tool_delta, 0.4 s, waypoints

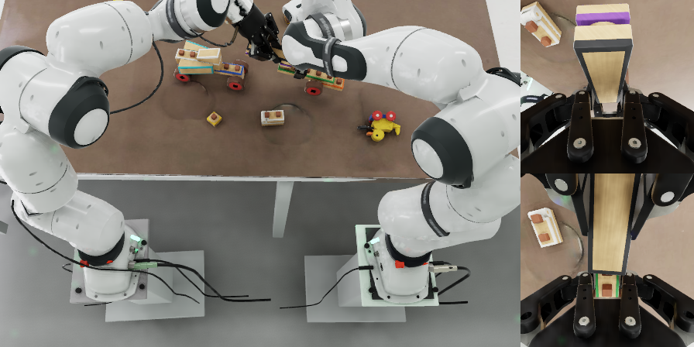R 106 1053 719, -12 99 1, 18 1 98, 32. L 46 999 733, 57 80 -16, 28 -1 96, 32. Camera 1153, 0 93 36, 100 0 0

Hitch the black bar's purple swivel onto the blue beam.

R501501496500499500469 L510498508499499500468
